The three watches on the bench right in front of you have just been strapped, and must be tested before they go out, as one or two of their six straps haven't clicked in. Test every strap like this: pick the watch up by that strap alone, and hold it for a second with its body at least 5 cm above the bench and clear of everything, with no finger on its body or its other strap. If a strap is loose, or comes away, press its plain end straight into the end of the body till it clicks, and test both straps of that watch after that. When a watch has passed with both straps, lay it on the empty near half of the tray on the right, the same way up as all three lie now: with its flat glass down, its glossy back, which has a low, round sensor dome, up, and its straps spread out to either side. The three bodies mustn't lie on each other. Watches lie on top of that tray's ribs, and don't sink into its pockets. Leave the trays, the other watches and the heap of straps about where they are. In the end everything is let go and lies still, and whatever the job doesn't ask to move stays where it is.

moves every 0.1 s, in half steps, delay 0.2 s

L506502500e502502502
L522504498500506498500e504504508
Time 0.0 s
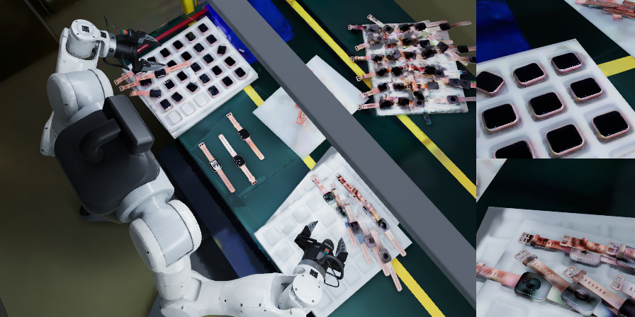C571 R568767282545558568583501444080e465753238 L436764431581557516520498402080e370749347

L544508494498512494500e510508518
L566514490498516494500e516512528
L588516483498520492500e520514534
L604516475498526492500e524514544
L614518465496530492500e530516552
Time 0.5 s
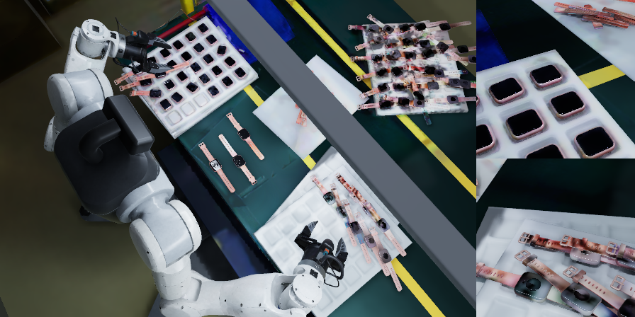C571 R568767282545558568583501444080e465753238 L446767429584554508512496401080e373750351

L624520457498534494500e534514556
L628522447500536496500e536512560
L626524437502540498500e538508562
L618528427504542502500e540504564
L607534423506540504500e540500564
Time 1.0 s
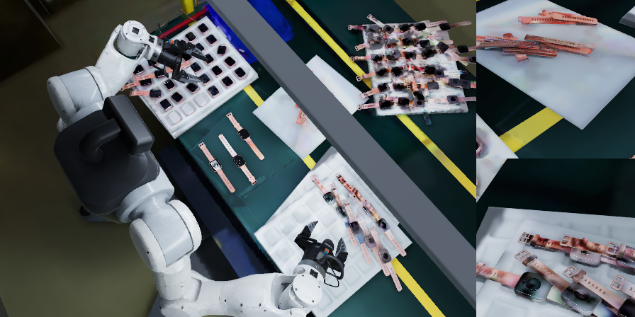C571 R568767282545558568583501444080e465753238 L476772418585550482482495402080e380753364

L593540419508540508500e540496564
L575548419512542512500e540490564
L560552426514540512500e538486562
L542560434514536514500e536482558
L524566446516534516500e532480556
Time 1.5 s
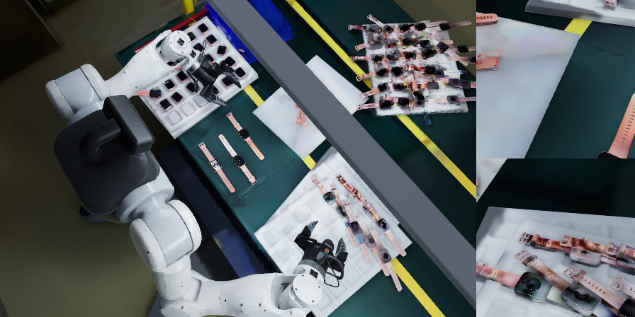C571 R568767282545558568583501444080e465753238 L499782398570557457448499414080e390752380

L510568458518532518500e530478552
L498566472518528518500e526478546
L488564482518524518500e522478542
L480560494518520516500e516478536
L478552502516516514500e512480530
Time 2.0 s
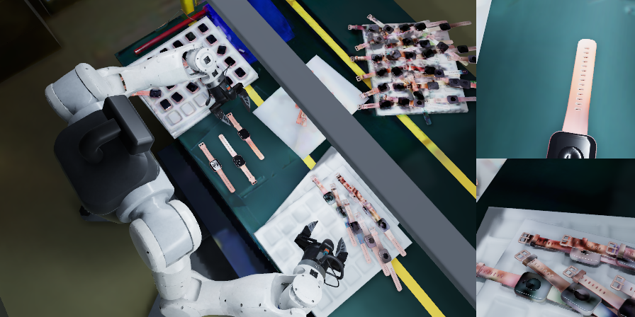C571 R568767282545558568583501444080e465753238 L503799386547573450427501432080e398748393

L480542506512512512500e510484524
L484530508510510508500e508488518
L490518508506506504500e504492510
L496508504e502496504
hold
